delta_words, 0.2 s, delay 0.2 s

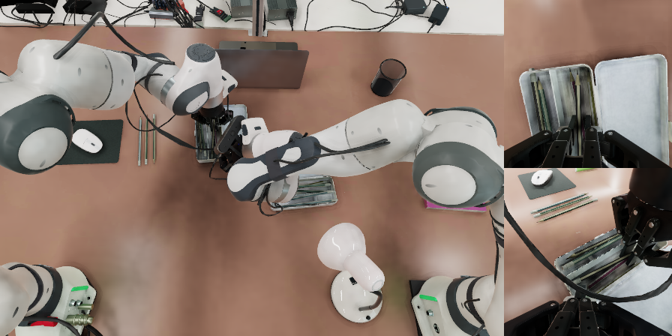R -90 930 447, -60 74 31, 45 -1 89, 1. L -116 948 558, 0 100 1, 100 0 -2, 14. Camera 965, 1 92 39, 100 -1 0

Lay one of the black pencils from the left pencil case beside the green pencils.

R right 5 down 4 near 5 tipnear 1 tipright 1 close 1 L left 2 up 4 near 3 tipaway 0 open 1
